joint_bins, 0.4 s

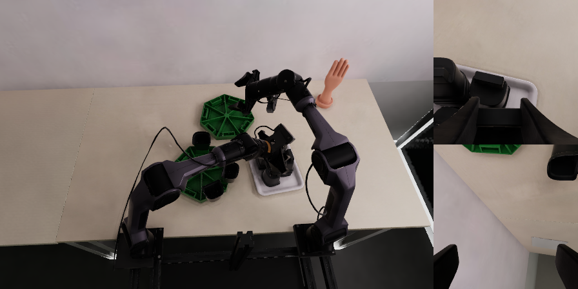R joints 20 114 -107 41 58 107, 436 -28 296, 33 69 -65, -94 27 -19, 89. L joints -64 114 -97 -6 33 10, 251 -187 211, 27 -66 -70, -92 -38 0, 39. Camera -178 41 1010, 50 0 -86, -1 -100 -1

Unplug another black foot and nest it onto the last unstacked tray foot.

128 128 128 129 128 128 229 128 133 151 121 100 136 70
